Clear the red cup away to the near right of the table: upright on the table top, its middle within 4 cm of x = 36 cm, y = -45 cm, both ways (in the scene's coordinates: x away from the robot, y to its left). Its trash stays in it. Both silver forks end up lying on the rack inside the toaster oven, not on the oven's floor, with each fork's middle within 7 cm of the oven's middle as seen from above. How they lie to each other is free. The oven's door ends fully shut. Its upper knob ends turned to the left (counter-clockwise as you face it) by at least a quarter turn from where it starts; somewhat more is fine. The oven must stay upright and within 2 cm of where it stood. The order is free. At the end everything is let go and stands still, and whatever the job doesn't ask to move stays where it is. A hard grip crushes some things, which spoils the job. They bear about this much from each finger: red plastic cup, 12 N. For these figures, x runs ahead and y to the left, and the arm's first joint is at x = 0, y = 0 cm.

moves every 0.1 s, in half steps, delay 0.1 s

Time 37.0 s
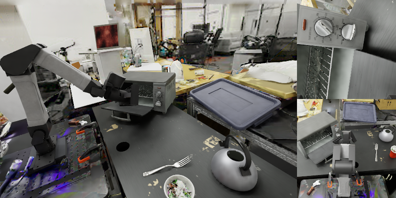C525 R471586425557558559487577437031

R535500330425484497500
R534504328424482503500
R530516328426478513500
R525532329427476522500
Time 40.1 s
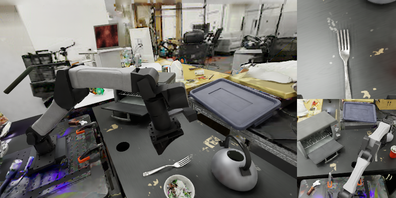C525 R500593343523597505515501401031

R532582499497488492500
R527608502499488494500
R525614503500488496500
R521596503501492494500
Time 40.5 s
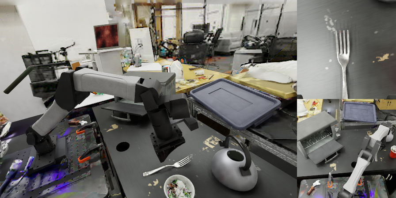C525 R500606343522598505519501402031

R521572503500494493500
R517546504500496493500
R515528505500498493500
R513520506501498494500
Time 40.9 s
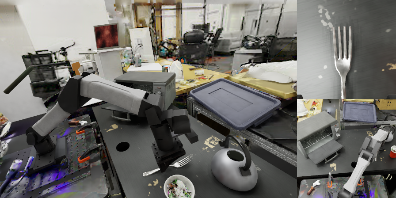C525 R501614342522598505521501402031

R509520506
R504518507
R504518507
R506516506
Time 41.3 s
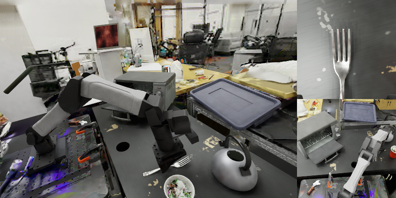C525 R502615342522597505521500402031

R503512505
R503508505
R502504503
hold
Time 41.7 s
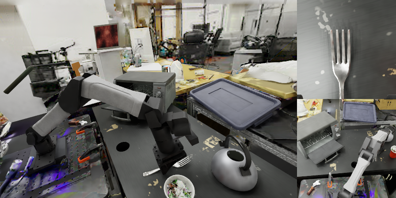C525 R502617342523597505521500402031

hold
R500498504
hold
R498498504
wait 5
R499500503502500499469
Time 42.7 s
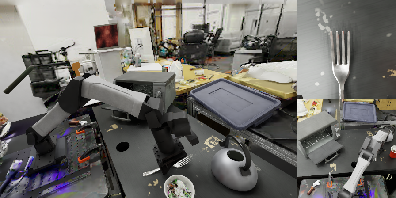C525 R502617342523597505521500402031

R498498501500500500469
R500498500500500500482
R500498500500500500493
R500498500500500500493
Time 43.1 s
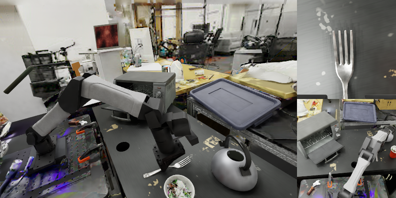C525 R502617342523597506521501402008

R500498500500500500493
R496490500501500502493
R489482502500500504493
R490454504502502503493
R490426506
R497396521505508492493
R511372533507514481493
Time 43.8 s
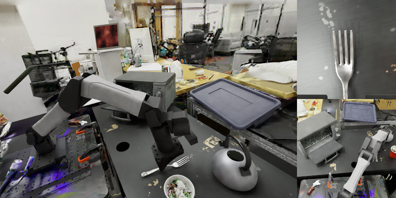C525 R500614343520598507521502402008

R505362568514524470493
R497356594519530462493
R483364624528536459493
R493374636534540453493
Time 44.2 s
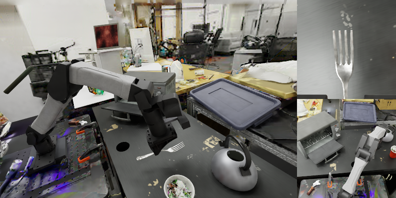C525 R496602353527596510513506401008

R494384645542540450493
R493390648548542452493
R492392649554540454493
R492392653560538456493
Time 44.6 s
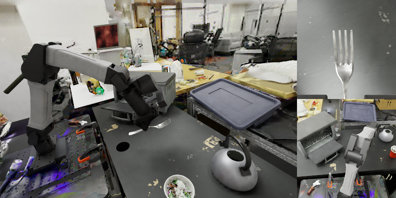C525 R486590379544587521498524403008

R491396656567536460493
R486398659574532463493
R485404660580528469493
R481406663582524473493
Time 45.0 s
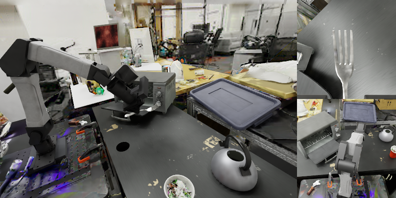C525 R478583403557573537490551415008

R479408664587518477493
R477408663590514482493
R475416657590510486493
R473420653589506492493
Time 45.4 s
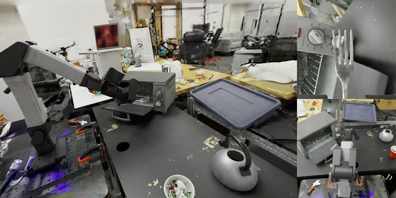C525 R468582428560556557487577438008

R482436641577504495493
R493460632567502501493
R511482609546502502493
R523492587530504503493
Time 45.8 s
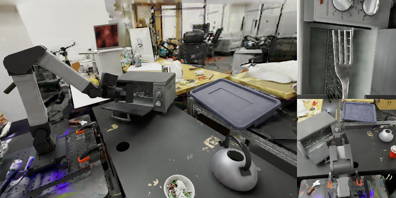C525 R463581448557541571486590459008

R533480560521508499493
R543460546516508492493
R545444531516510488493
R543446520513510487493
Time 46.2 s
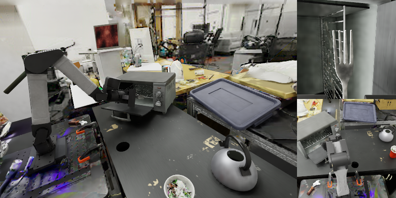C525 R461587456553540575482591464008

R536456513513510490493
R532462510509510492493
R531464511509510492493
R530464510509510492493
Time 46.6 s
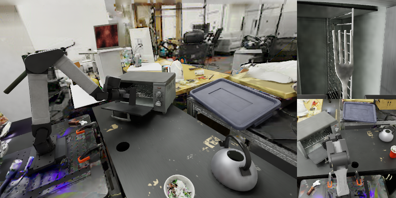C525 R463585457555538575483592466008

R527468509507508493493
R518478506506504494493
R508490502
hold
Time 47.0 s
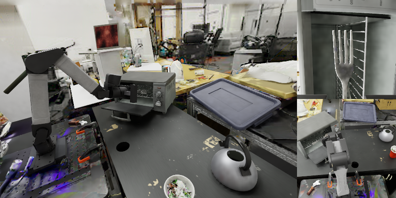C525 R466580458558533574486594469008

R499506498
R499504498
R497504499
hold
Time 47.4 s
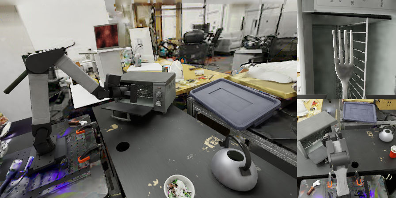C525 R467580458558533574486594470008

hold
R503504505
R507506512
R516510530498502501493
R524508546
R528510560
R531514561
